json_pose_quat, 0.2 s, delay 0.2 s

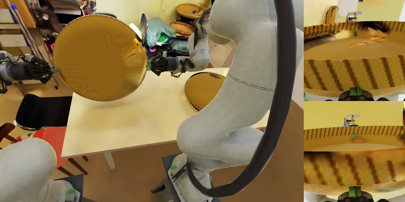R 497 -167 252, 7 100 -3, -23 -1 -97, 0. L 493 254 256, 8 -100 -3, 23 -1 97, 0. Camera -107 -3 713, 60 -23 -77, -23 -97 11
{"right": {"position": [0.497, -0.167, 0.252], "rotation": [0.696, -0.708, 0.108, 0.055], "gripper": 0.000}, "left": {"position": [0.493, 0.254, 0.256], "rotation": [0.695, 0.709, 0.110, -0.052], "gripper": 0.000}}

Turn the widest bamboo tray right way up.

{"right": {"position": [0.488, -0.138, 0.257], "rotation": [0.677, -0.682, -0.188, -0.200]}, "left": {"position": [0.487, 0.227, 0.257], "rotation": [0.677, 0.680, -0.196, 0.204]}}
